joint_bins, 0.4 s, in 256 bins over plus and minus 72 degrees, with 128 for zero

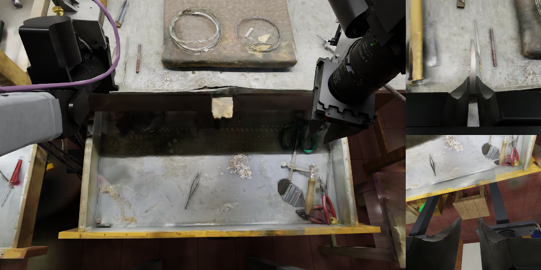R joints 12 96 77 -70 1 28, 264 -163 123, 3 -1 -100, -28 -96 0, 27. L joints 1 102 45 23 5 2, 443 223 50, 83 -7 -55, -8 -100 1, 9. Camera 100 43 531, 37 -3 -93, -2 -100 2

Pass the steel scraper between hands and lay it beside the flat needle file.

128 129 128 128 128 128 81 129 142 132 139 128 129 0
